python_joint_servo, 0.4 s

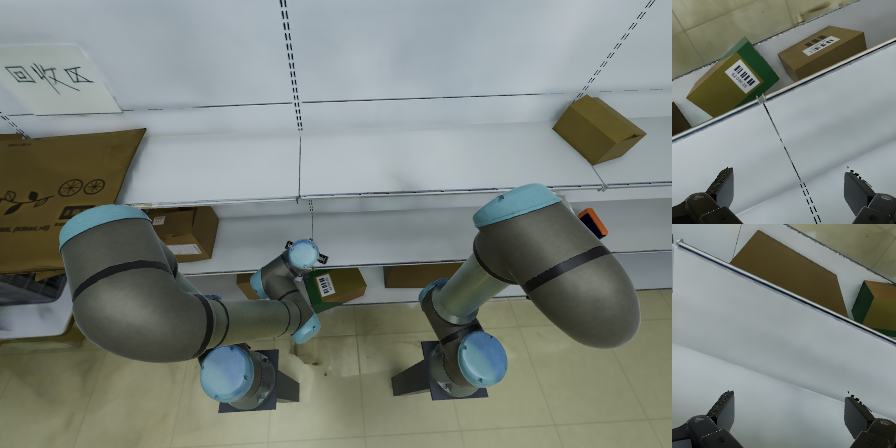R joints 17 -91 143 -143 -52 -97, 382 -537 843, 59 18 -79, -39 92 -8, 88. L joints 31 -88 149 -164 -65 -31, 397 132 808, 47 6 -88, 35 91 24, 88. Camera -87 43 1757, 53 -2 -85, -5 -100 -1
right.servo_j([0.294, -1.581, 2.499, -2.504, -0.912, -1.693])
right.gripper.move(0.088)
left.servo_j([0.548, -1.536, 2.597, -2.864, -1.135, -0.538])
left.gripper.move(0.088)

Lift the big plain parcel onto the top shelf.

right.servo_j([0.268, -1.488, 2.502, -2.568, -0.894, -1.765])
left.servo_j([0.507, -1.424, 2.602, -2.965, -1.114, -0.549])
